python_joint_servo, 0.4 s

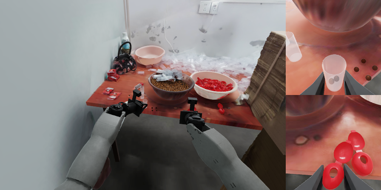R joints -22 -22 27 97 -52 -38 -50, 725 -189 16, 85 -16 -50, -18 -98 1, 29. L joints 33 15 -22 -72 13 24 33, 807 51 25, 66 -68 -32, -72 -69 -1, 27. Torso joints -485. Base. Camera 151 58 563, 81 0 -58, -1 -100 -1
right.servo_j([-0.377, -0.380, 0.464, 1.698, -0.916, -0.670, -0.871])
right.gripper.move(0.029)
left.servo_j([0.571, 0.261, -0.389, -1.253, 0.230, 0.415, 0.581])
left.gripper.move(0.027)
torso.move(-0.485)
base.move(0.000, 0.000, 0.000)

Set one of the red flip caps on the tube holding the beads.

right.servo_j([-0.393, -0.365, 0.443, 1.747, -0.930, -0.797, -0.838])
right.gripper.move(0.022)
left.gripper.move(0.020)
